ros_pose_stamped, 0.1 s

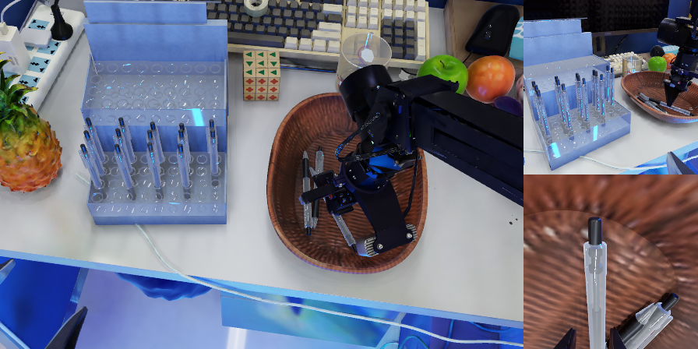R 403 -152 29, 10 19 -98, -39 91 14, 20. L 216 185 185, 83 -55 -2, -55 -83 -1, 88. Camera -3 -1 724, 55 -5 -83, -4 -100 4
right_pose: {position: {x: 0.4029, y: -0.1517, z: 0.0287}, orientation: {x: -0.196, y: 0.975, z: 0.085, w: 0.067}}
right_gripper: {position: 0.0202}
left_pose: {position: {x: 0.2158, y: 0.1853, z: 0.1854}, orientation: {x: 0.682, y: -0.208, z: 0.671, w: 0.201}}
left_gripper: {position: 0.0878}

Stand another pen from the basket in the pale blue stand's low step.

right_pose: {position: {x: 0.4042, y: -0.1487, z: 0.0192}, orientation: {x: -0.197, y: 0.974, z: 0.086, w: 0.069}}
right_gripper: {position: 0.0208}
left_pose: {position: {x: 0.2158, y: 0.1853, z: 0.1856}, orientation: {x: 0.682, y: -0.209, z: 0.672, w: 0.201}}
